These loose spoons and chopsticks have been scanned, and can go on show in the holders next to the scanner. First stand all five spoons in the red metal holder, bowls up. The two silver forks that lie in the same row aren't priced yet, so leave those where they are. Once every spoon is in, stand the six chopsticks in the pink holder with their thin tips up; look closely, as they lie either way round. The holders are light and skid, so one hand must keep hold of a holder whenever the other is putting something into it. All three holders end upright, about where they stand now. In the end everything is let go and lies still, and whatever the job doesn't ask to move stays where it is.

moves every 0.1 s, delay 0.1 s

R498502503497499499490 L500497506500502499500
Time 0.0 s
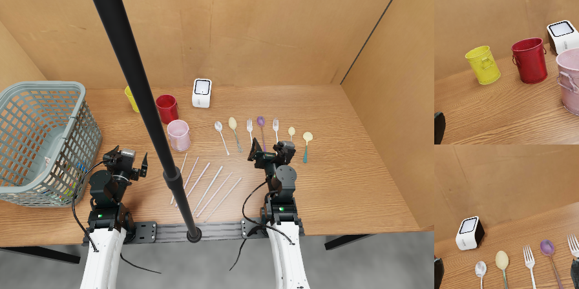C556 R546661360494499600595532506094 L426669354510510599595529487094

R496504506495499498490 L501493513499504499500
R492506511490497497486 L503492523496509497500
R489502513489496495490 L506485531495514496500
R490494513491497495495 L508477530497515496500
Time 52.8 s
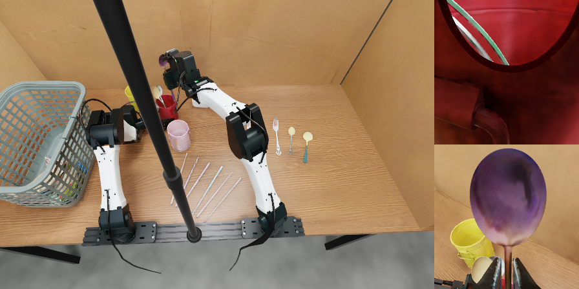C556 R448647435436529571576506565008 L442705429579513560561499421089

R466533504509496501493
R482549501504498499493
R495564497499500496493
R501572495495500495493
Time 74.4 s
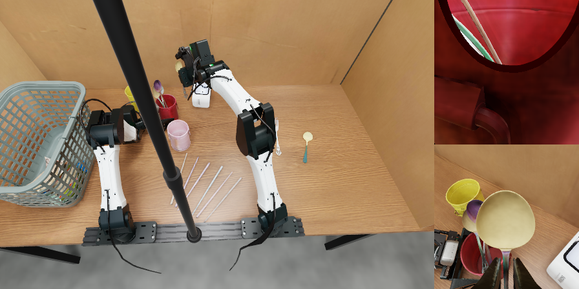C556 R464649431439555558574511567009 L442705429579513560561499421089

R464515504506493501492
R461510508509492502492
R455508510511491503492
R464509504508493502492
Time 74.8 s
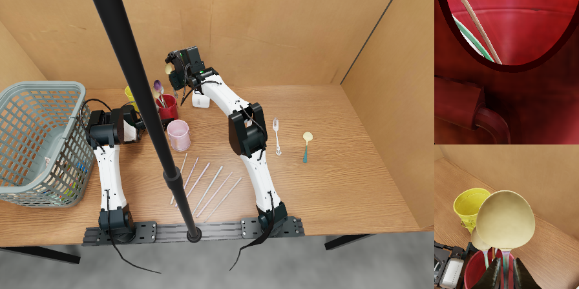C556 R453653434434548558569507572009 L442705429579513560561499421089

R467518502507493502492
R469523503508493502492
R476523502506495501492
R485538496501496499492
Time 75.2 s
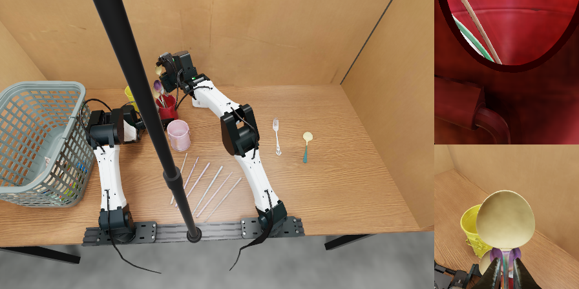C556 R443656436428539558564502577009 L442705429579513560561499421089

R493545493
R498549491498498498492
R501546490497498498492
R501535491
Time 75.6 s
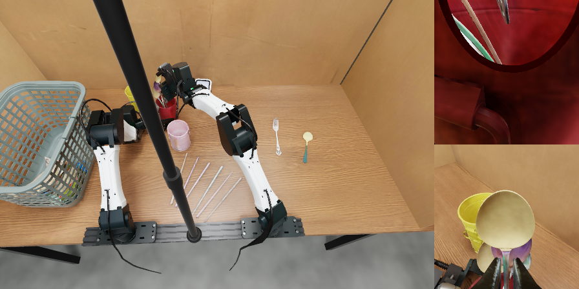C556 R441667435427538557562501578009 L442705429579513560561499421089

R501529491
R502524492
R502522493
R502518494
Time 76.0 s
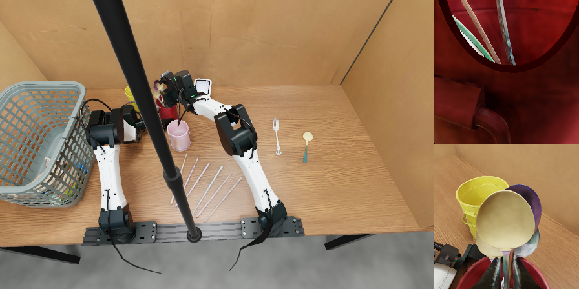C556 R442675434427538556561502579009 L442705429579513560561499421089

R502516495
R502517495
R502518495
R503519494
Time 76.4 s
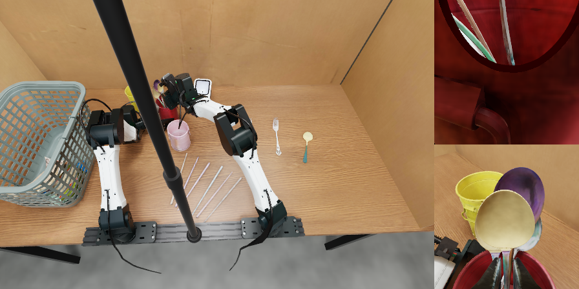C556 R442677433426538556561501579009 L442705429579513560561499421089

R503518495
R502516495
R501512496
R502512496
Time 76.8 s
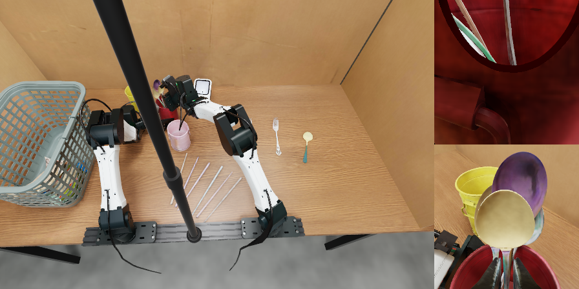C556 R442679433426538556561501579009 L442705429579513560561499421089

R502512496
R502512496
R501509497
R501505499
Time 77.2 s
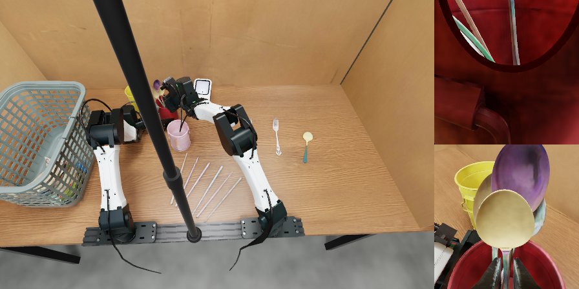C556 R443681432427539556561502579009 L442705429579513560561499421089

R500502499
hold
hold
hold
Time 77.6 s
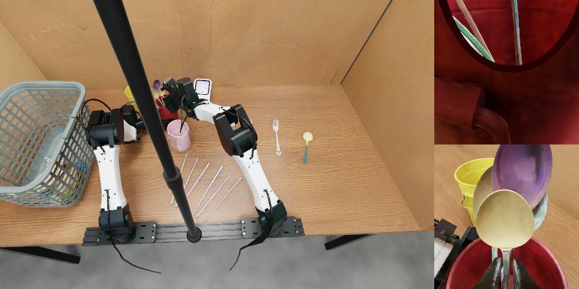C556 R443682432427539556561502579009 L442705429579513560561499421089

hold
R500500500500500500514
R500500500500500500512
R500500500500500500509
hold
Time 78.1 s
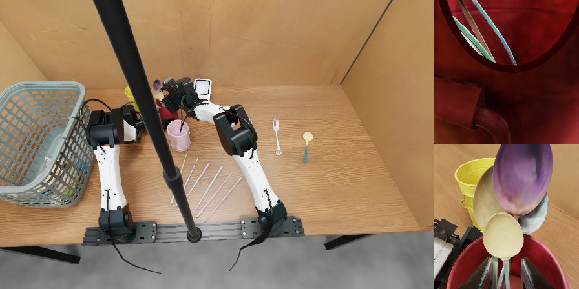C556 R443682432427539555561502579020 L442705429579513560561499421089

hold
hold
R502493499
R504487497500500499500
R516475489498501497500
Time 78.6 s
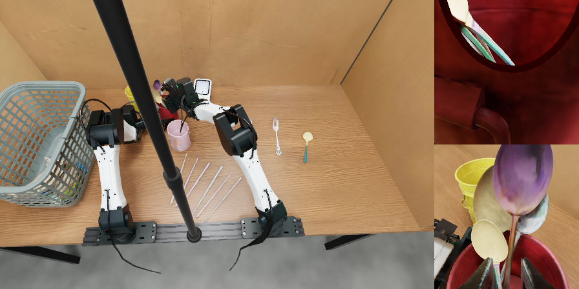C556 R443682431427540555561502579020 L442705429579513560561499421089

R527461483497502496500
R536459482496504496500
R541460488498506498500
R546469492497508498500
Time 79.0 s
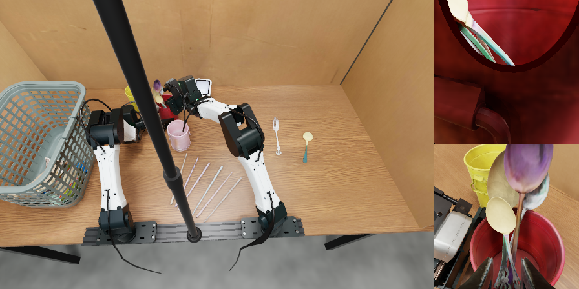C556 R450678425430549552561504579020 L442705429579513560561499421089

R548482493494509498507
R548489493493510498507
R548490493493511498500
R536487496496509500500
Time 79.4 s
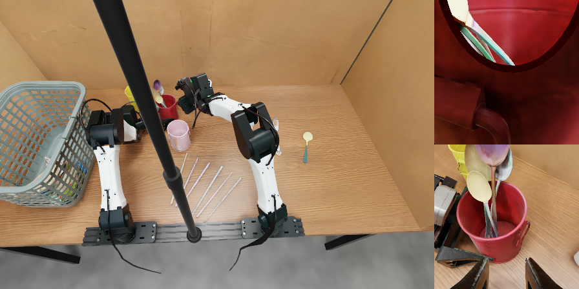C556 R464677421436557552567508574027 L442705429579513560561499421089

R536486497497510500500
R540488495495511499500
R547491494493512498500
R538488498496511499500
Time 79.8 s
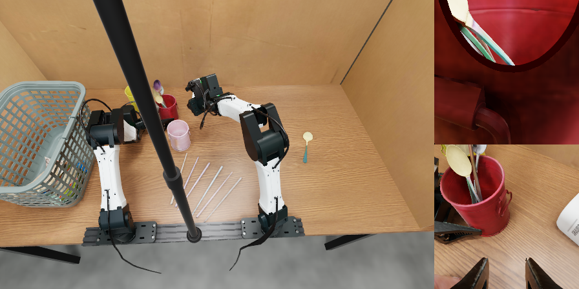C556 R476678418442563552572512568027 L442705429579513560561499421089

R537487498496511499506
R540490494495511499506
R547492493494512498500
R538490497496510499500
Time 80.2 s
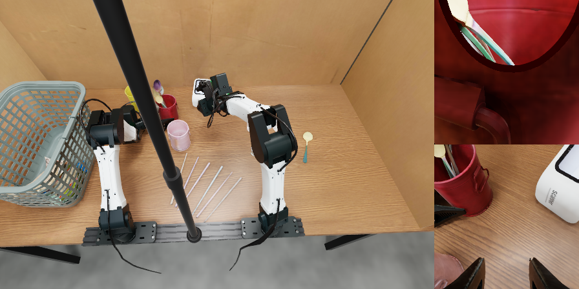C556 R487679416448568551578515560032 L442705429579513560561499421089

R538490497496510499500
R540492494495511498500
R546493491494512497500
R537490495497510498500
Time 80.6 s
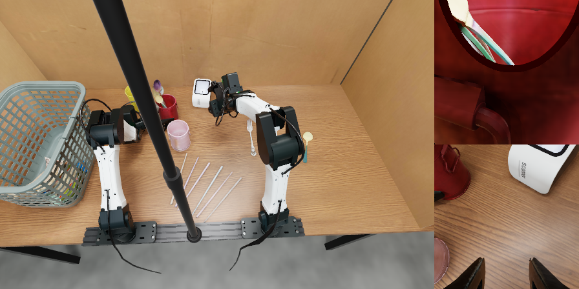C556 R499680414454574549584517552032 L442705429579513560561499421089

R537490496497510498506
R540493493495510497506
R547495492493512497500
R537493495496509497500
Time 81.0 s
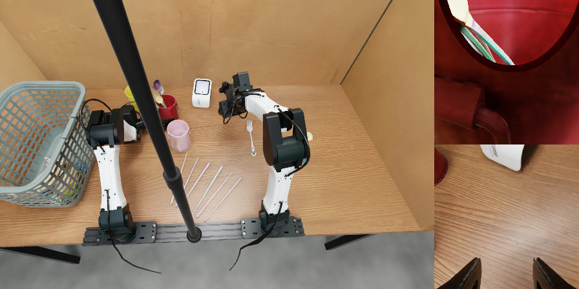C556 R511681412460579546588519543038 L442705429579513560561499421089

R537492495497509497500
R539492493496509496500
R547492492495511496500
R538490496498508496500
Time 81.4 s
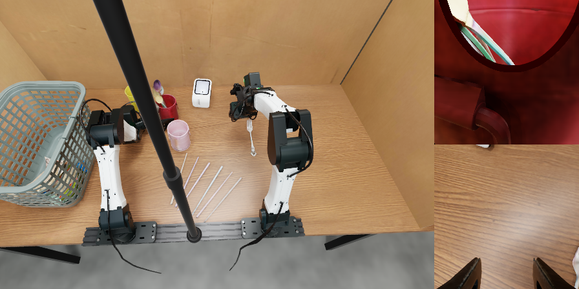C556 R522683409466585541592521533038 L442705429579513560561499421089

R537489498498508496500
R539489496497508495500
R547488496497509495500
R538485503500507495500
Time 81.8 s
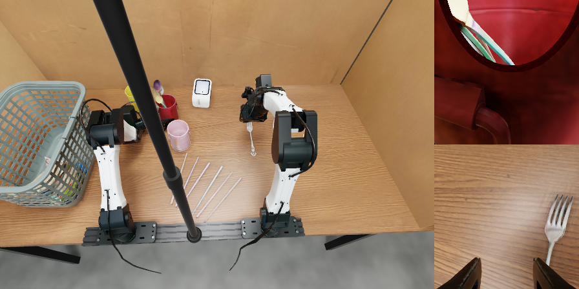C556 R536686404472590534595522521038 L442705429579513560561499421089

R538485504500507495500
R539487502498507494500
R547491499496509494500
R539494502498507494500
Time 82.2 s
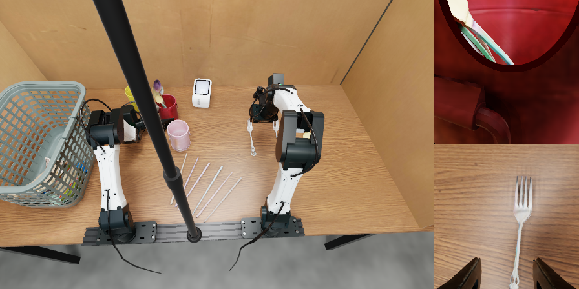C556 R545684403477592532597520513038 L442705429579513560561499421089

R539498501496507494500
R541499499494507494500
R548499498493508494500
R540497501496506494500
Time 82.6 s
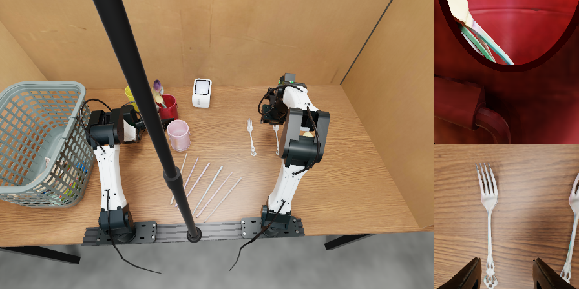C556 R557685401482595526598518504038 L442705429579513560561499421089

R540498500496506494500
R542498498495507494500
R549499496493508494500
R541499498495507494500
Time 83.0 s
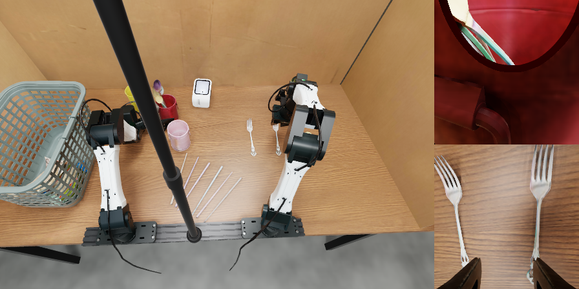C556 R568687399486597520599515495038 L442705429579513560561499421089

R541499498495506493500
R543499496493507494500
R550500494492508493500
R542500496495507493500
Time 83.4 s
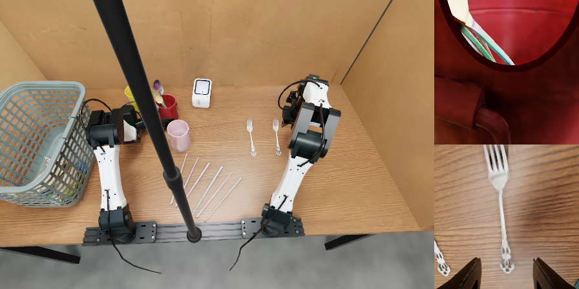C556 R581688397490599512598511485038 L442705429579513560561499421089

R538499496495506493500
R534497496494505494500
R535498497495505495500
R533499497496504495500
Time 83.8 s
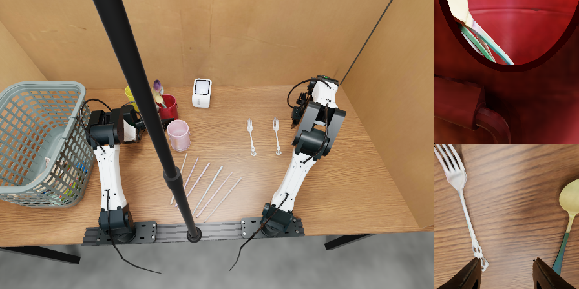C556 R589689396494600507597508479038 L442705429579513560561499421089

R528499497496504495500
R523497498497503495500
R520497498497502495500
R520497498497502496500
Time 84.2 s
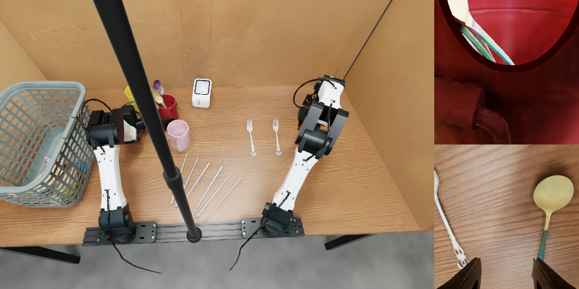C556 R595690395495600504597505475038 L442705429579513560561499421089

R520497498497502496500
R520498498498502496500
R519498498498502496500
R516497498498502496500
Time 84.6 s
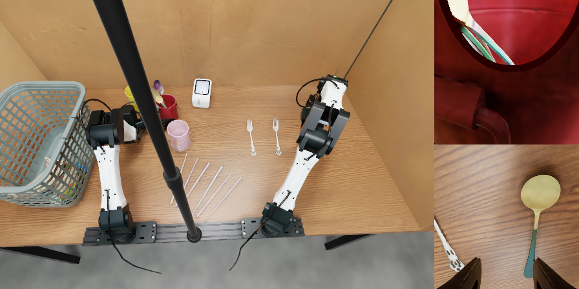C556 R599690394496600501596504473038 L442705429579513560561499421089

R514497499498501496500
R511497499499501496500
R510496499499501497500
R510496499499501497500
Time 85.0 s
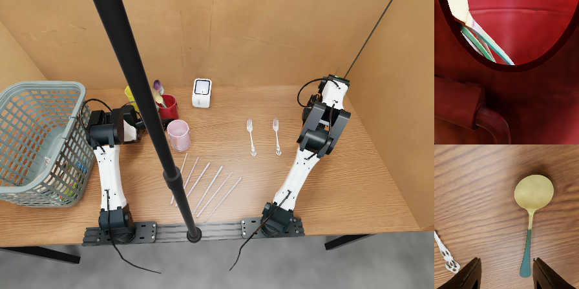C556 R600690394497600500596503473038 L442705429579513560561499421089

R510496499499501497500
R508498499499501497500
R505499499
R503500500
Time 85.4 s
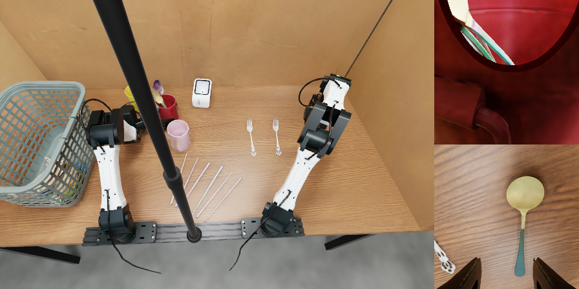C556 R602689394499600500596501472038 L442705429579513560561499421089

hold
hold
hold
hold
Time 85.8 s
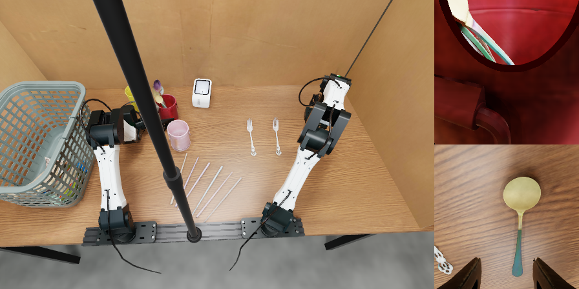C556 R602689394500600499596500472038 L442705429579513560561499421089

R501508498498500501500
R503516496495500502500
R506528493492501504500
R507534492490501504500
R507533492491500503500
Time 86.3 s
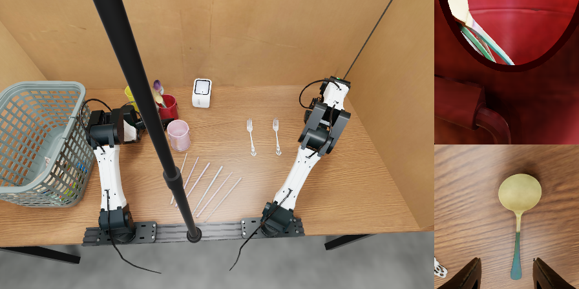C556 R604695393497600493596501471038 L442705429579513560561499421089

R505521495494499502500
R503515498497499501500
R503512500
R502513500499499500500
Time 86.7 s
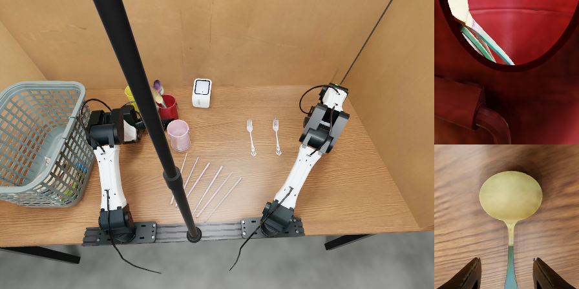C556 R605704391494599485595501470038 L442705429579513560561499421089

R501515499
R500516498
R500514497498499501500
R499513496
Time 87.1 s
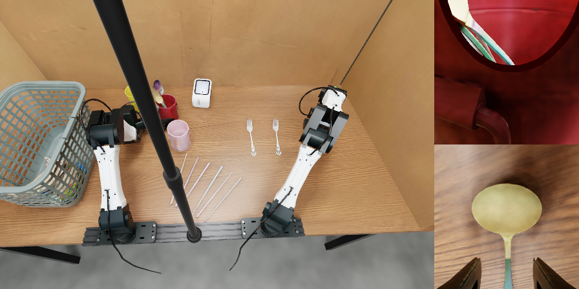C556 R606707391495599485595500470038 L442705429579513560561499421089

R498514496
R498514497
R498511496
R496510495
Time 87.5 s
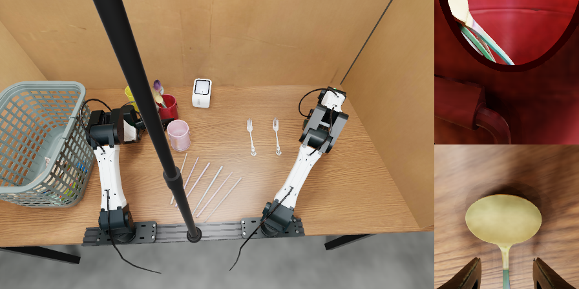C556 R606709392495599485595500470038 L442705429579513560561499421089

R496509494498499502500
R496509494497499502500
R495509494497499502500
R496509494
R496506495
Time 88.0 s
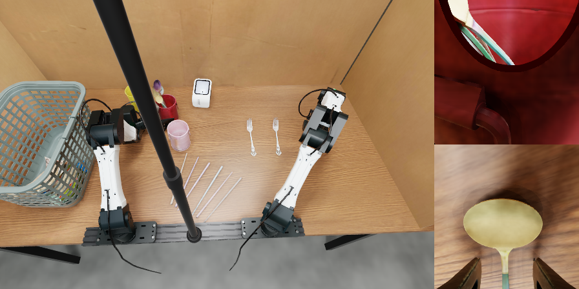C556 R606710391495599484595501470038 L442705429579513560561499421089

R498503497
R498503498
R498503498
R498503498
R498503498
R498503498
R498503498
R498503498
R498503498
R498503498
R498503498499500500462
R498503498499500500462
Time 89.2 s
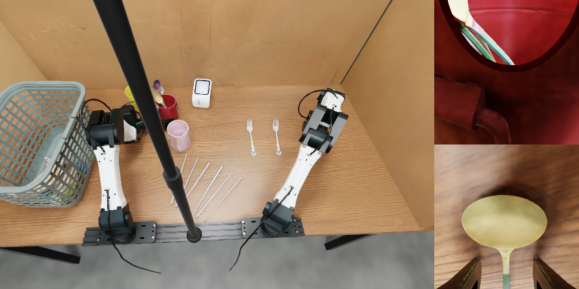C556 R606710391495598483596500471025 L442705429579513560561499421089

R495503499500500502488
R496502499500500502494
R496502500500500502494
R496502500500500502494
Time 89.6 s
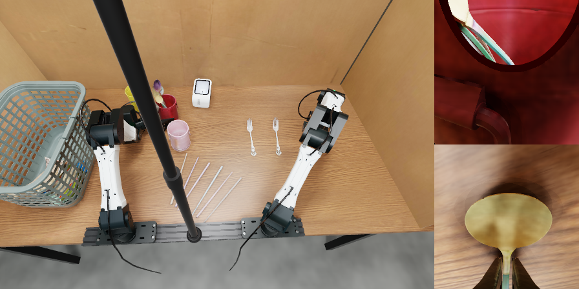C556 R607711390496598483596499471007 L442705429579513560561499421089

R496497500
R496491500
R497478501
R498465502
R502448509505501499494
R506435515508501497494
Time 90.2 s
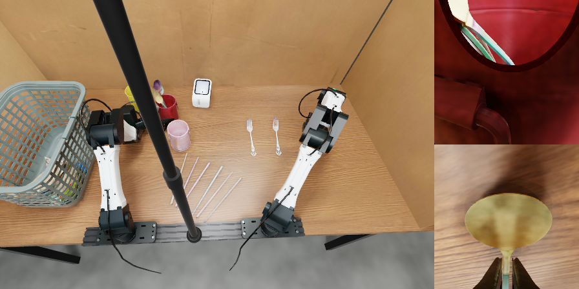C556 R605705387492597476596500471007 L442705429579513560561499421089

R506448515508501497494
R506468515508501496494
R503484510506501498494
R502488507504501499494
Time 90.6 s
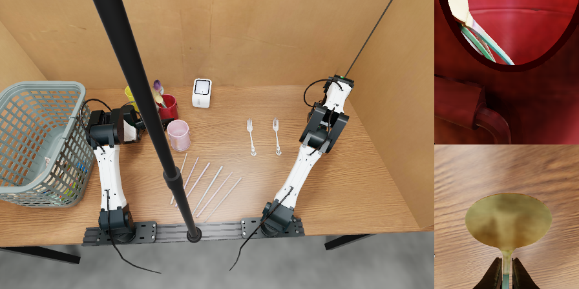C556 R606695389494598480596500471007 L442705429579513560561499421089

R502488507504501499494
R502488508505501499494
R502490507504501499494
R501493504
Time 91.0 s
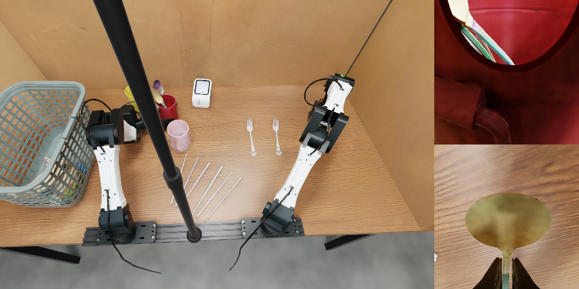C556 R606693390494598481596500471007 L442705429579513560561499421089

R501495502
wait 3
R492497503502499500494
R485494505504497500494
R472490509506495502494
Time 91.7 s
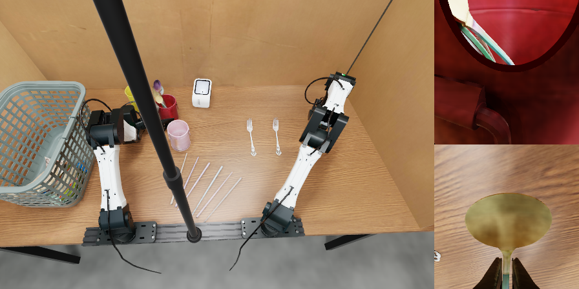C556 R606693391494598483596501471007 L442705429579513560561499421089

R461480513509493502494
R454474518511492502494
R451474518512492502494
R452477517511492503494
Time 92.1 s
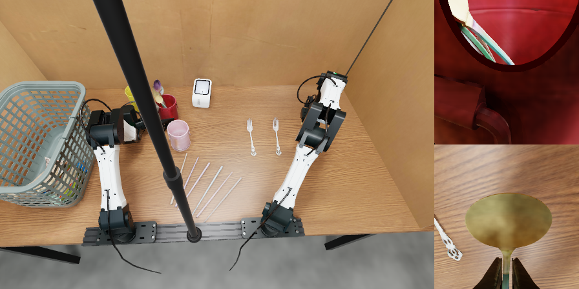C556 R596690395493599490597505477007 L442705429579513560561499421089

R453480515510493504494
R463484511508495503494
R463484510509495503494
R460482511509495503494
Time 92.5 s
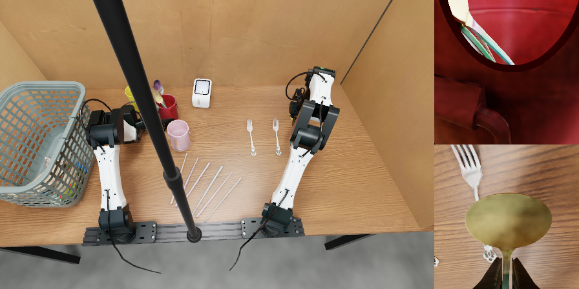C556 R583686400490599500598510486007 L442705429579513560561499421089

R454479513510493503494
R461482511509494503494
R461482510509495503494
R461483510509495503494
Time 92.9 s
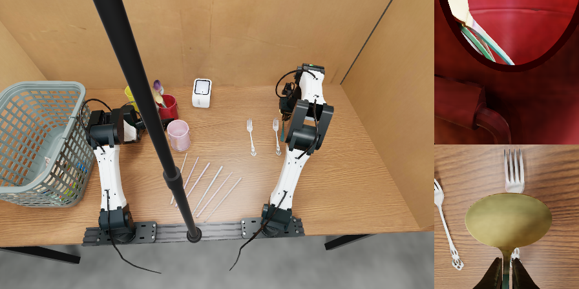C556 R573682404487599508599513493007 L442705429579513560561499421089

R455481511510494503494
R461483508508495503494
R461482508508495504494
R461483509509494504494
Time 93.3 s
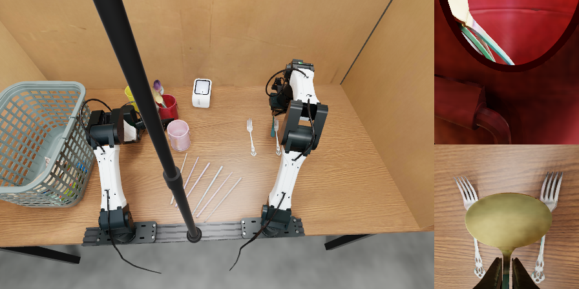C556 R562679408484598515599516500007 L442705429579513560561499421089

R455482511510493504494
R461483506507494503494
R461482506508495503494
R461481509509495503494
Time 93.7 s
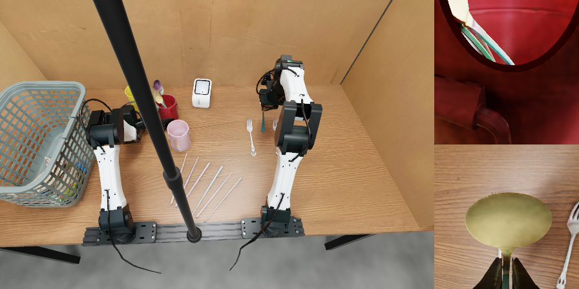C556 R550676412480595523598519509007 L442705429579513560561499421089

R456479511510494504494
R462482506508494504494
R462480508509494504494
R461477510510494503494
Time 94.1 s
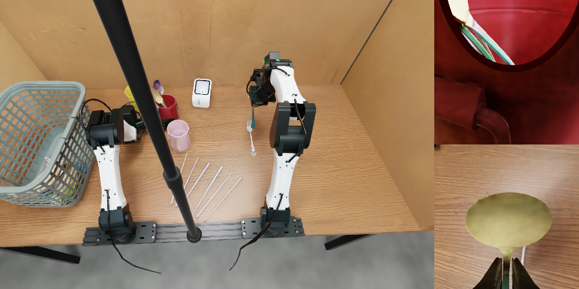C556 R540674416476593528597520516007 L442705429579513560561499421089

R455475512512493504494
R462475509511494503494
R463473510511495504494
R462471512512495504494
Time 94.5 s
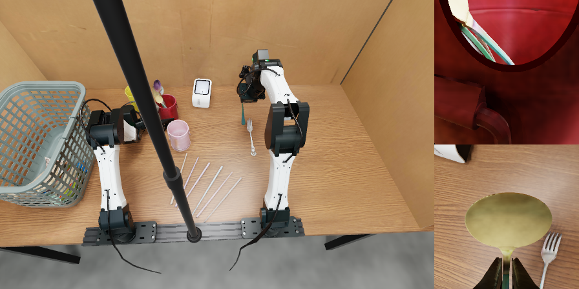C556 R529672419471590533595521524007 L442705429579513560561499421089

R456468515513493504494
R462471511511494504494
R462474512511494504494
R461479513510494504494
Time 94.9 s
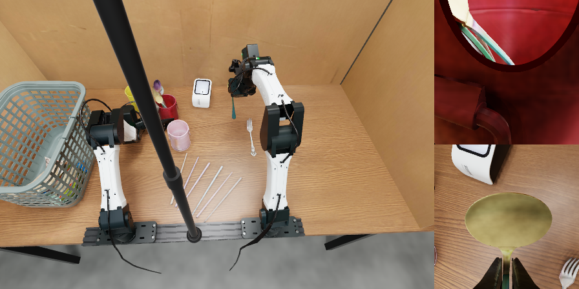C556 R518666423467585540592521532007 L442705429579513560561499421089

R455478516511493504494
R461485512508494503494
R461491512507494503494
R460491514508494503494
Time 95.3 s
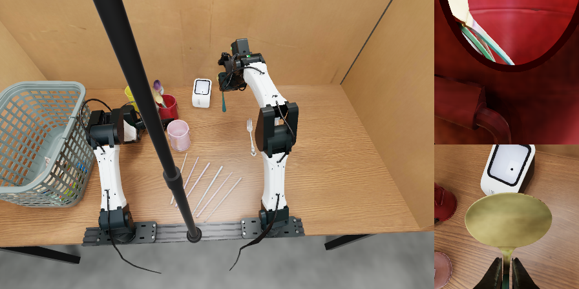C556 R507660427461580546589520540007 L442705429579513560561499421089

R455487516510493504494
R463489511507494503494
R462490509507494503494
R459491510509493504494
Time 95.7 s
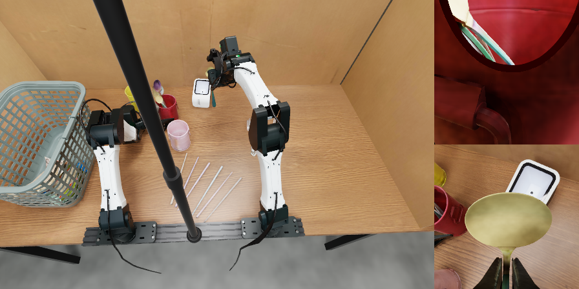C556 R495657431455574550586519548007 L442705429579513560561499421089

R451492510510492504494
R460495505507493503494
R459497503508493503494
R458497503510493503494
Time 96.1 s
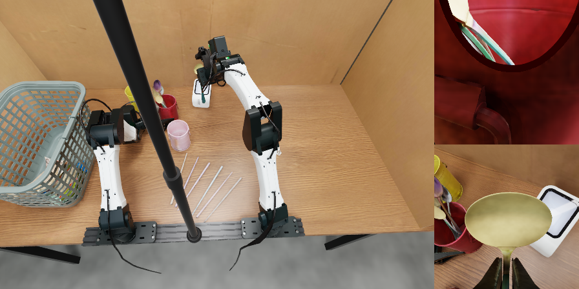C556 R483655434449567554581517556007 L442705429579513560561499421089

R452500501510492503494
R460510497505493501494
R460518496504493500494
R459519499506492500494
